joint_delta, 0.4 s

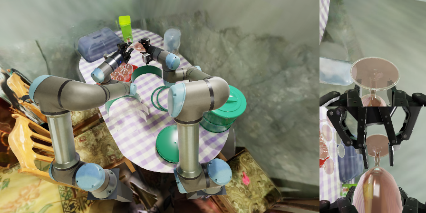R joints 98 -60 94 -200 -60 87, 740 69 369, 76 61 -21, 20 8 98, 62. L joints 73 -59 103 -224 -106 -276, 743 135 369, 84 -54 1, 6 10 99, 41. Camera -164 -33 1039, 55 0 -83, -3 -100 -2

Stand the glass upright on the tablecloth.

R500500500500500500460 L515462569469485500499
